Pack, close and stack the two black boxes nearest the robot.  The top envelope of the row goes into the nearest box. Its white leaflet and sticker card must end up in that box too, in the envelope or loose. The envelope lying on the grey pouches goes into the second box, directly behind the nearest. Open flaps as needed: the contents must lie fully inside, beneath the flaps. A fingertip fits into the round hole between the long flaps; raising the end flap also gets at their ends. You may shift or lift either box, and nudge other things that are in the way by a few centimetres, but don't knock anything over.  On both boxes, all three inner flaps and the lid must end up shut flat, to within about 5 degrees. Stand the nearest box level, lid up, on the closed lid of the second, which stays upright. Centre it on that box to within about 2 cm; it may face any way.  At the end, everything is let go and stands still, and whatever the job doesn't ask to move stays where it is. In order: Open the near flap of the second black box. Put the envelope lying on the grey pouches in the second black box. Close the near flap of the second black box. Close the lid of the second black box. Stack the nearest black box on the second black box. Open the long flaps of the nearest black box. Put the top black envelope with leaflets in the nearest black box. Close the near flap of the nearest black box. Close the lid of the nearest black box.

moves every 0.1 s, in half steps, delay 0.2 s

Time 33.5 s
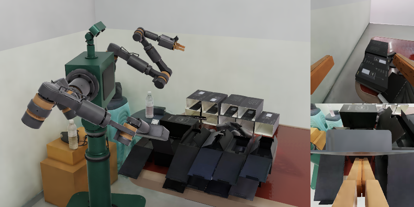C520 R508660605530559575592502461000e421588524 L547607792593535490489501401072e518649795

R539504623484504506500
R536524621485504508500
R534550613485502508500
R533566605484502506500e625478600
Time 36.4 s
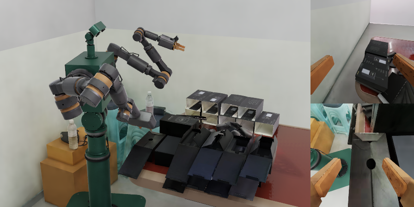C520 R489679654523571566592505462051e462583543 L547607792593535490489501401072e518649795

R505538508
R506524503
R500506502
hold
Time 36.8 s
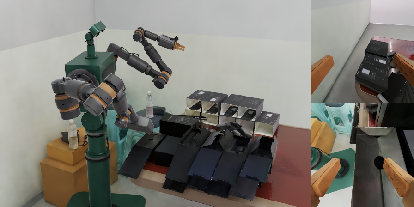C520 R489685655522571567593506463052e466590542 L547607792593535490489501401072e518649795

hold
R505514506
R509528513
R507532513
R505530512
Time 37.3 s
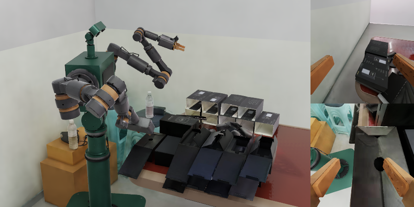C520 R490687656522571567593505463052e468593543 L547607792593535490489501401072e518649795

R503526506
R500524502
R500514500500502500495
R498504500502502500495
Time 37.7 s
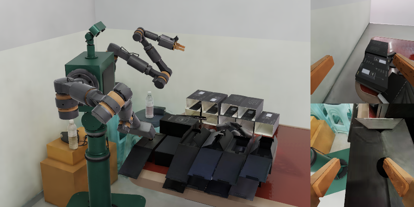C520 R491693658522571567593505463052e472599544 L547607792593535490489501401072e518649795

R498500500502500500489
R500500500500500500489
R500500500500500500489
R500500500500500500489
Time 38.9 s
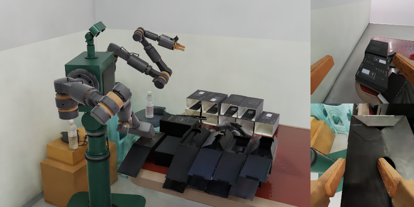C520 R490690657523571567593505463038e471598543 L547607792593535490489501401072e518649795

hold
hold
hold
R497478494
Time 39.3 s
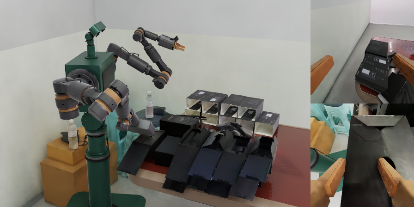C520 R490688657523571567593505463038e468594542 L547607792593535490489501401072e518649795

R495456488
R496434482500500496500
R496420478
R512434477502498496500
R528458477
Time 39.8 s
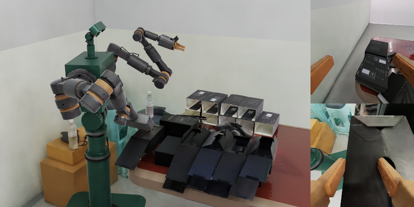C520 R488675653523571567593505463038e460584541 L547607792593535490489501401072e518649795

R558484474
R576500472
R585510469
R586512471
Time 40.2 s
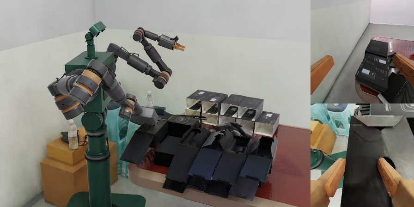C520 R498670648523570568593504464038e453578540 L547607792593535490489501401072e518649795

R566510479
R549508485
R523504492
R508500497
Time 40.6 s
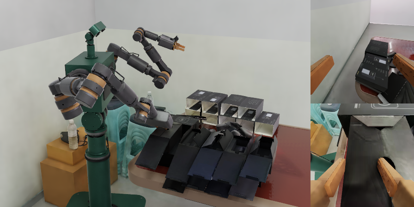C520 R512673643523570568593504464038e456580540 L547607792593535490489501401072e518649795

hold
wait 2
R500508502
R500518504500500498500
R500518504
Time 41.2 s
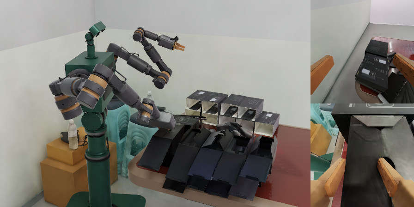C520 R514673643524570568593503464038e458581540 L547607792593535490489501401072e518649795

R498512502
R500506500500500500514
R500502500500500500510
hold
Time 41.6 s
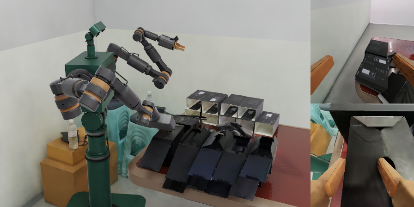C520 R514676644524570568593502464044e459583540 L547607792593535490489501401072e518649795

hold
hold
hold
hold
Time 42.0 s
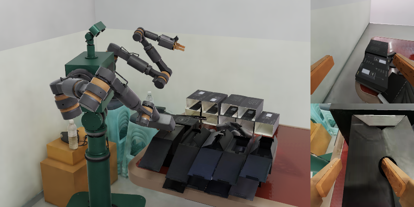C520 R514676644524570568593503464048e458583540 L547607792593535490489501401072e518649795

R499484494
R497468486
R502466478500500498495
R505474471500500498495
R511482473500502500489
R516488476500502500489
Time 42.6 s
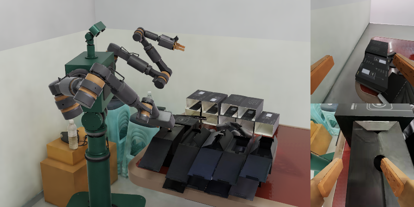C520 R513670640524570568593503465045e454580539 L547607792593535490489501401072e518649795

R520496484500500500489
R525502489500500500489
R516502496500500500489
R504500500500500500489
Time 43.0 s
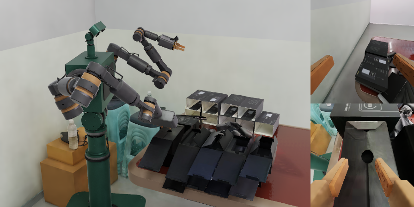C520 R518669635524570568593503463028e452579539 L547607792593535490489501401072e518649795

R500500500500500500489
R500500500500500500489
R500500500500500500491
R500500500500500500493
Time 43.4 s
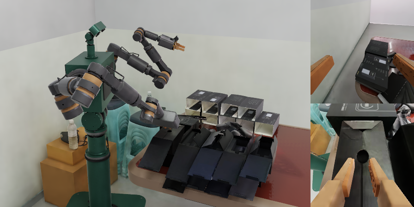C520 R518669635524570568593503463013e453579539 L547607792593535490489501401072e518649795

R500498500500500500495
hold
hold
hold
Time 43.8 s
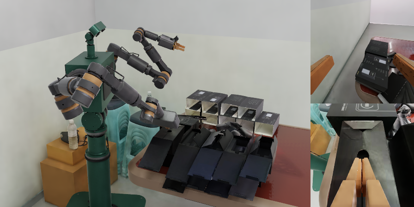C520 R518669635524570568593503463000e454579539 L547607792593535490489501401072e518649795

R505510514
R513518525
R511522525
R508522523
R505522514
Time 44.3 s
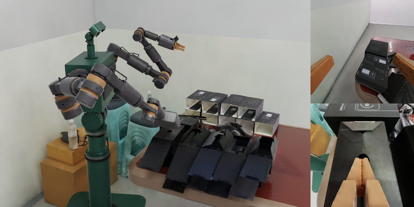C520 R520672639524570568593504463000e457581540 L547607792593535490489501401072e518649795

R501520506
R500512500500498500507
R500504500500498500507
R500492500500500500508
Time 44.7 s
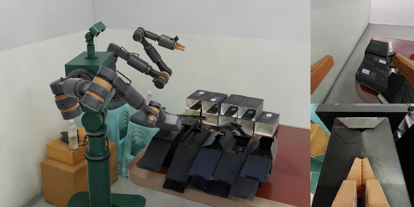C520 R521675641524570568593503464000e460583541 L547607792593535490489501401072e518649795

R498486500500500500507
R500484500500500500509
R502482500500500500508
R500484500498500500510
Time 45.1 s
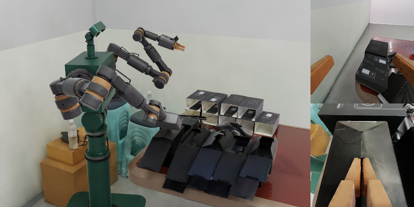C520 R521672641524569568593503464005e460582542 L547607792593535490489501401072e518649795

R500488498498500500507
R502488498500500500510
R502490498500500500508
R500490498500500500511
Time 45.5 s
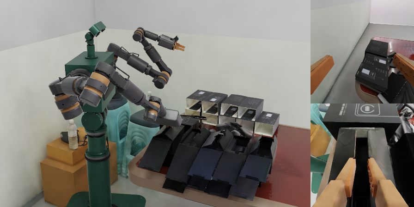C520 R521669641523570568593503464018e458579543 L547607792593535490489501401072e518649795

R500492500500500500508
R502492500500500500511
R500494498500500500508
R500494498500500500513
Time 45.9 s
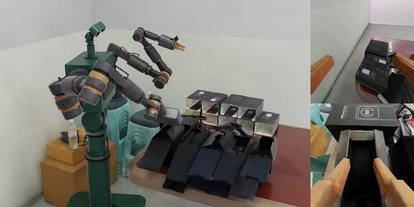C520 R521667641523570568593503464030e458578543 L547607792593535490489501401072e518649795

R500496500500500500510
R500496500500500500514
R500498500500500500511
R500498498498500498514
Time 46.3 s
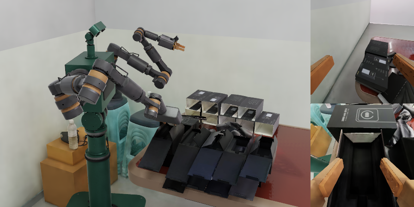C520 R521666641523569568593504464051e457577543 L547607792593535490489501401072e518649795

R500498498498500498509
R500500500500500500511
R500502500500500500508
hold
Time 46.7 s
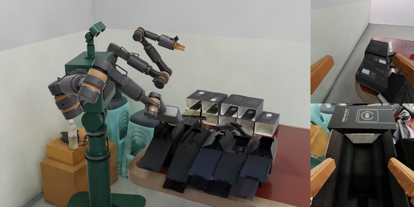C520 R520665641523570568593503464068e456576543 L547607792593535490489501401072e518649795

hold
hold
hold
hold
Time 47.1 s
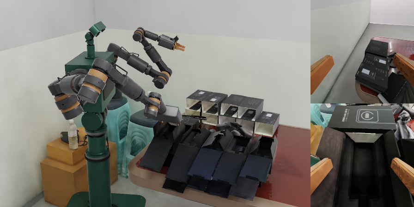C520 R521666641524570568594503465072e457577543 L547607792593535490489501401072e518649795

hold
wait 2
R500498498500502502487
R500494498500502500487
R500494498500500500480
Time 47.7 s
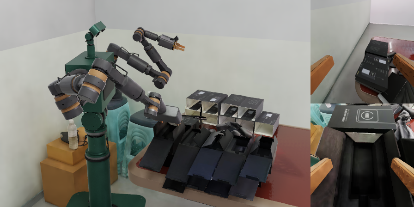C520 R521666641524570568593503464065e456576543 L547607792593535490489501401072e518649795

R498494498500500500485
R495494486500500498492
R489494473
R493496469
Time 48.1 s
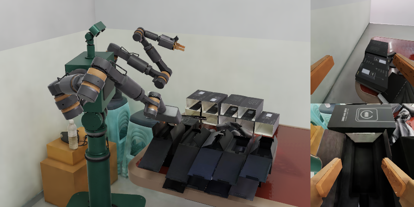C520 R520665640524570567593504463047e455576543 L547607792593535490489501401072e518649795

R495496470
R506498477500500500511
R516498482500500500511
R519498486500498498514
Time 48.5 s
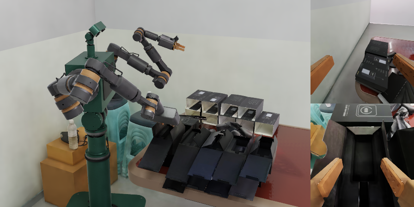C520 R519665634524570567593504463052e451576540 L547607792593535490489501401072e518649795

R519500488500498498509
R502500496
R484498506
R477496510
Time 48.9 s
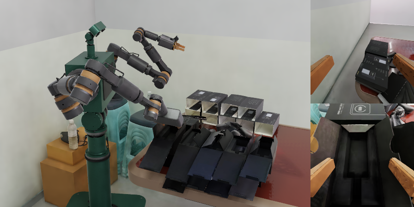C520 R522665631524570567593504463066e451576539 L547607792593535490489501401072e518649795

R477496510
R477498510
R479498508
R492478505500500498490
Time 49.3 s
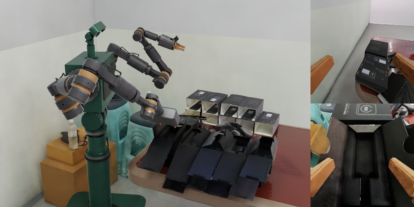C520 R517665633523570567593504464066e449576539 L547607792593535490489501401072e518649795

R508458503500500498490
R515456513497496494489
R518464522493492493492
R523476548486484483500
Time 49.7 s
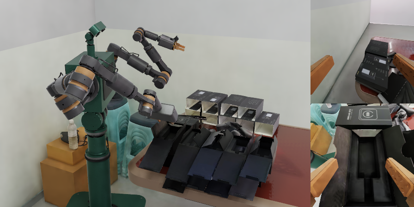C520 R517659634524570567593502464054e448571542 L547607792593535490489501401072e518649795

R529484569479478474500
R533486591475472470500
R539486605470468465500
R539486609468466465500e548446634
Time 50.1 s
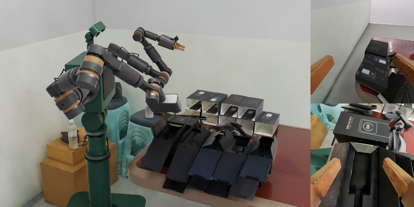C520 R523655648527575560596484478051e455564556 L547607792593535490489501401072e518649795

R539486609468464465500
R539494607468466463500
R537502605470466463500
R534514599470466467500
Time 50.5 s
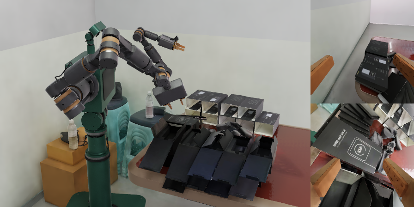C520 R532653670534580550590457508051e464555582 L547607792593535490489501401072e518649795

R534524597471468469500
R532534595477476474492e517512627
R530544593484482482492
R529558588484482484490
